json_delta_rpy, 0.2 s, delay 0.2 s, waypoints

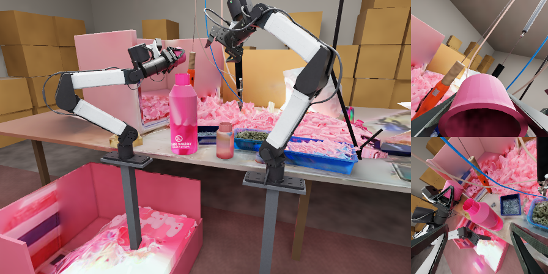R 150 -50 453, 56 71 -44, 47 -70 -54, 98. L 234 152 437, 83 -47 31, -56 -64 53, 68. Camera -813 -326 447, 90 30 -32, 32 -95 0

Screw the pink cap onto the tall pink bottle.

{"right": {"position": {"x": -17.0, "y": 32.2, "z": 32.9}, "rotation": {"roll": 6.3, "pitch": -2.0, "yaw": -0.6}}, "left": {"position": {"x": -47.4, "y": -19.1, "z": 44.8}, "rotation": {"roll": 0.3, "pitch": -21.8, "yaw": -3.4}, "grip": 0.28}}
